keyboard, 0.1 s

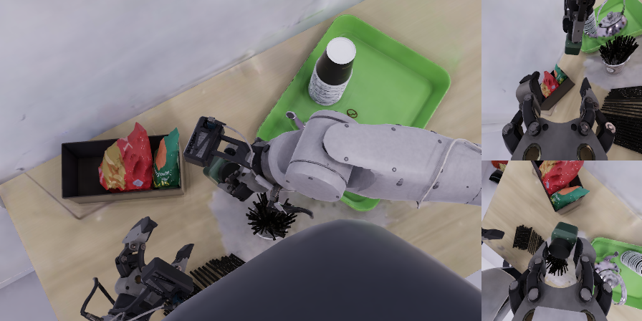R -19 885 204, -53 84 10, 36 11 93, 51. L -117 874 98, 33 27 91, 74 52 -42, 73. Camera 1096, 0 97 25, 100 0 0

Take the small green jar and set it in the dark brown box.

R> a3 f2 s4 q1 x5 L> d4 f2 s1 e1 x1
